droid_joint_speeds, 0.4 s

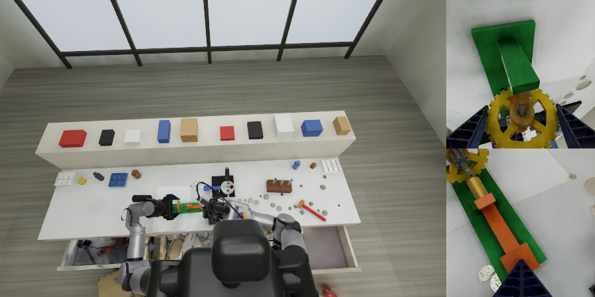R joints -45 -20 64 -89 -28 44 -75, 359 131 31, 34 62 -71, 87 -49 0, 0. L joints -8 37 9 -95 66 83 2, 358 271 64, 25 -45 -86, 96 4 26, 76. Camera 31 19 1317, 49 -2 -87, -5 -100 0

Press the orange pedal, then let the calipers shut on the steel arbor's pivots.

[0.00, 0.00, 0.00, 0.00, 0.00, 0.00, 0.00, 1.00, -0.01, 0.00, 0.00, 0.03, 0.00, -0.01, 0.02, 0.67]
